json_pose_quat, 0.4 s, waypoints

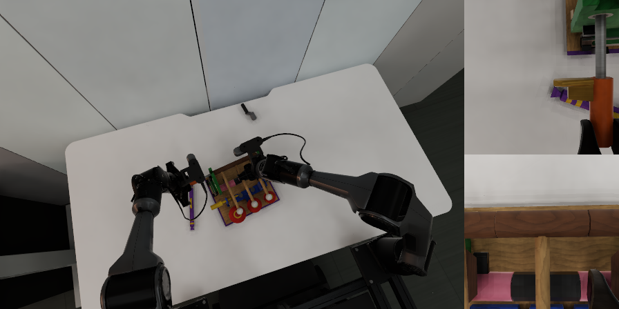R 376 -25 90, 29 3 -96, 11 -99 0, 31. L 393 205 102, 8 -25 -97, -99 -10 -5, 15. Camera 197 119 916, 29 -10 -95, -33 -94 0
{"right": {"position": [0.376, -0.025, 0.090], "rotation": [0.009, -0.988, -0.054, -0.145], "gripper": 0.031}, "left": {"position": [0.393, 0.205, 0.102], "rotation": [0.066, 0.735, -0.666, 0.111], "gripper": 0.015}}

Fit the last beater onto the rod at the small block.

{"right": {"position": [0.366, -0.026, 0.124], "rotation": [0.008, -0.988, -0.054, -0.145]}, "left": {"gripper": 0.000}}
